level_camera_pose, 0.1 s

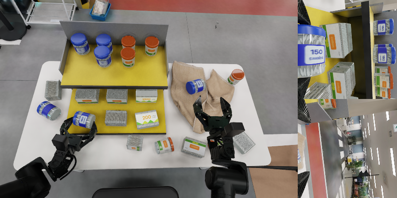R 300 656 361, -3 0 100, 99 15 3, 95. L -254 824 304, 21 25 95, 98 2 -22, 93. Camera 866, 5 89 44, 100 -6 0
R575664340497500600599515503095 L437706326521525595598502478093

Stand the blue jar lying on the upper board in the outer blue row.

L436706326521525595598502478095
